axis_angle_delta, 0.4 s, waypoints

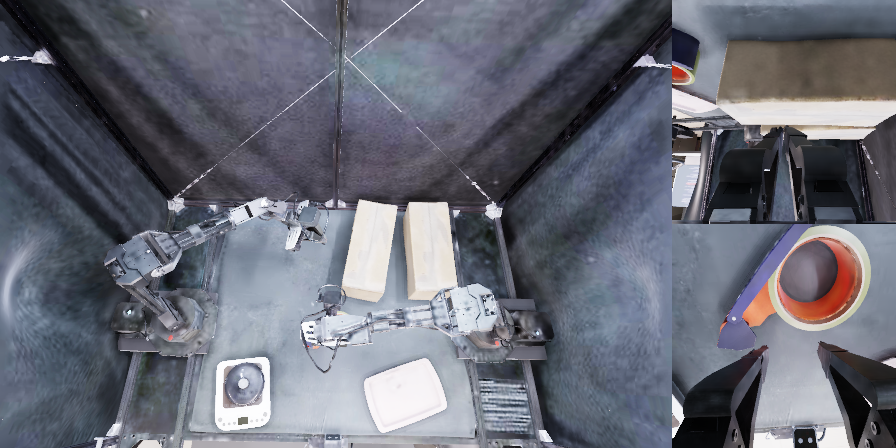R -49 10 103, 3 -2 -100, -3 -100 2, 39. L 221 37 195, -17 -76 -62, 98 -21 -1, 0. Camera -176 11 1143, 43 -1 -90, 2 -100 2

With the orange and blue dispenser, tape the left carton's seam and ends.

right position: 5.1 0.2 -0.3; rotation: -0.05 -0.13 -0.99 29.3; gripper: 3.8
left position: 0.0 0.0 0.0
